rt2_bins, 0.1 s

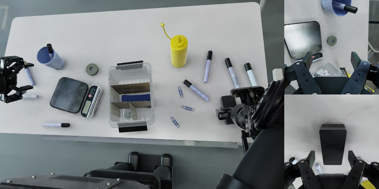R 321 -388 37, 34 5 -94, -16 99 0, 73. L 373 309 236, 47 -23 -85, 82 -23 51, 77. Camera 161 -193 851, 24 17 -95, 7 -98 -16

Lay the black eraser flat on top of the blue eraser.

0 129 128 126 128 128 128 41 128 128 128 128 128 128 30
